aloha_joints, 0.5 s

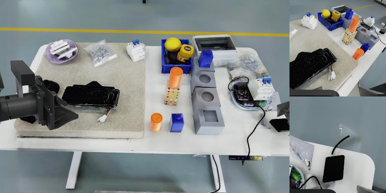R joints -30 122 107 -52 15 44, 408 -506 73, 20 -43 -88, -97 -24 -10, 74. L joints 18 87 83 -53 55 36, 350 234 218, 56 -68 -48, -66 -71 24, 74. Camera 89 -2 687, 57 2 -82, 5 -100 0
[0.321, 1.510, 1.444, -0.927, 0.968, 0.620, 1.00, -0.530, 2.124, 1.870, -0.899, 0.270, 0.770, 1.00]

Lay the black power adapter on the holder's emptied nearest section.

[0.321, 1.510, 1.444, -0.927, 0.968, 0.620, 1.00, -0.542, 2.156, 1.902, -0.866, 0.259, 0.771, 1.00]
